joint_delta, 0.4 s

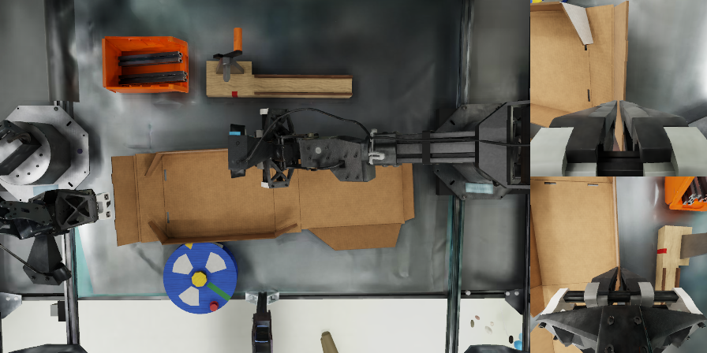R joints 0 19 19 -9 27 6, 11 9 46, 7 43 -90, 100 1 9, 2. L joints -50 -40 62 21 56 26, -96 310 109, 2 -35 -94, -6 93 -35, 0. Camera -22 5 864, -3 -1 -100, 0 -100 1

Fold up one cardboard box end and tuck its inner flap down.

R501506502500502494498 L402485532556507382500
